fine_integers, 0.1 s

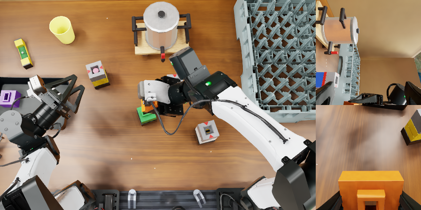R 271 45 173, 2 69 -73, 100 5 8, 52. L 310 249 222, 77 -64 1, -1 0 100, 71. Camera 33 24 898, 30 0 -95, -1 -100 -1
27074,4461,17341,-17283,-18653,-7644,5186,31037,24861,22234,14582,6758,6867,7148

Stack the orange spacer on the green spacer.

27872,6024,13974,-17831,-21697,-5500,4126,31809,25580,22428,14477,7053,6989,7230
